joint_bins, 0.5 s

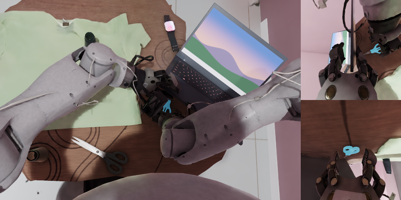R joints -18 -55 -47 -110 -102 -44 62, 259 -200 30, 45 -14 -88, 21 98 -4, 75. L joints 37 -91 -11 -46 128 -12 54, 302 -200 172, -33 -89 -31, -44 44 -79, 33. Camera 177 21 831, 16 -21 -96, -19 -96 18

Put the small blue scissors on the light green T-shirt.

132 123 122 130 132 134 128 159 128 128 128 128 128 128 128 68
